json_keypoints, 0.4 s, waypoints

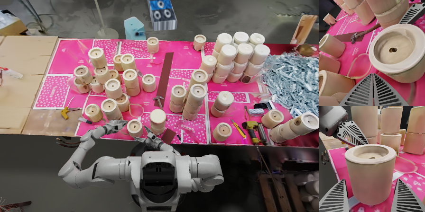R 402 152 65, 60 71 -38, 76 -65 -2, 118. L 475 264 111, 54 -50 -67, -83 -19 -52, 0. Camera -133 3 1525, 47 -1 -88, -2 -100 0
{"right": {"points": [329.9, 67.2, 110.5, 349.1, 197.1, 66.6, 453.9, 107.2, 63.9]}, "left": {"points": [410.1, 324.9, 191.6, 466.9, 262.5, 105.7, 483.5, 266.3, 116.2]}}

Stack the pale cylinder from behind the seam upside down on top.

{"right": {"points": [345.4, 88.0, 107.1, 363.7, 218.5, 63.3, 470.5, 128.1, 62.0]}, "left": {"points": [408.9, 320.1, 152.8, 466.4, 257.6, 67.5, 482.9, 261.6, 78.0]}}
